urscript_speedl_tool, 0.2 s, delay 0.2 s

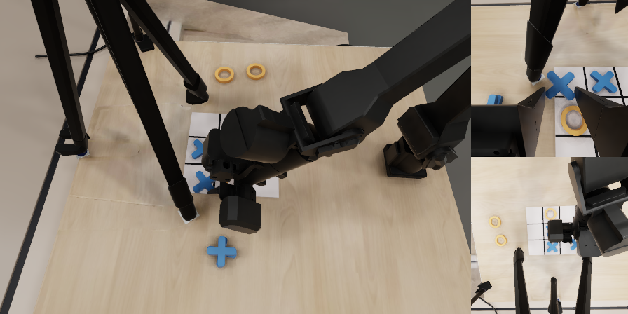R -34 492 206, -65 76 2, 4 1 100, 34. Camera 544, 0 89 46, 100 0 0

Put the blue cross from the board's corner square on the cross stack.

speedl(in_tool([-0.033, -0.182, -0.013, 0.06, -0.01, -0.08]), a=5)
rq_move(255)
